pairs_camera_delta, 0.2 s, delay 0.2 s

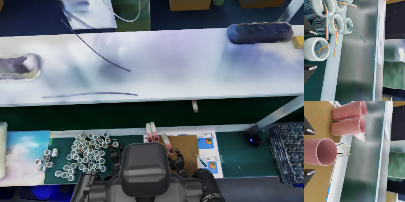R 131 344 1255, -30 -59 75, 94 -32 12, 57. L -247 308 1308, -22 -68 70, 97 -23 8, 48. Camera 1330, -2 -42 -91

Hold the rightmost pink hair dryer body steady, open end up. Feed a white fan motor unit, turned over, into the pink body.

R: position x=+0 y=+0 z=+1 rotation rx=+0.1 ry=+0.0 rz=+0.0 grip=-50 | L: position x=-1 y=-1 z=+1 rotation rx=+0.0 ry=-0.1 rz=+0.0 grip=-48
